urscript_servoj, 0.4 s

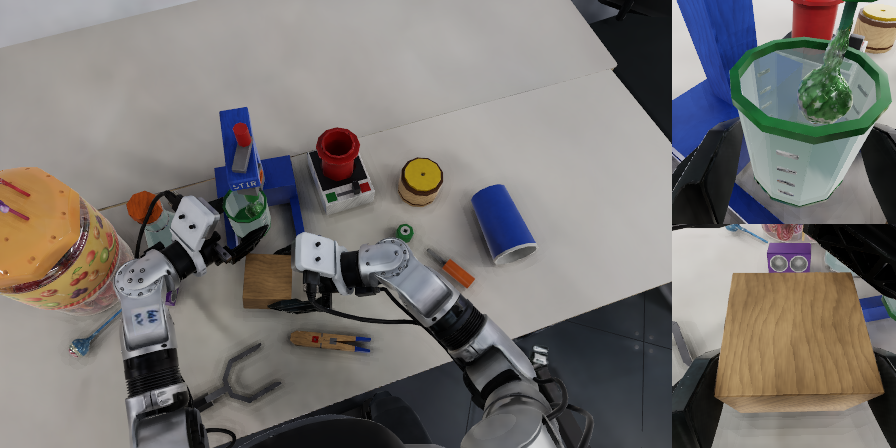R joints -31 -27 17 -5 16 29 50, 290 -3 54, 30 88 -36, 94 -34 -5, 66. L joints -50 12 3 27 6 16 -61, 392 9 80, 41 -87 -27, -90 -43 -1, 60. Camera 90 -20 680, 37 -14 -92, -35 -94 0
servoj([-0.5368, -0.4644, 0.3042, -0.0933, 0.2870, 0.5090, 0.8644]) # right
rq_move(46) # right
servoj([-0.8745, 0.2107, 0.0584, 0.4749, 0.1084, 0.2738, -1.0719]) # left
rq_move(66) # left

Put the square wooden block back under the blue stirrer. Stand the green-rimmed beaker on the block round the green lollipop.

servoj([-0.6085, -0.4185, 0.3188, 0.1135, 0.2446, 0.3915, 0.8429]) # right
rq_move(84) # right
servoj([-0.8941, 0.1923, 0.0459, 0.3533, 0.0972, 0.4017, -1.1112]) # left
rq_move(110) # left
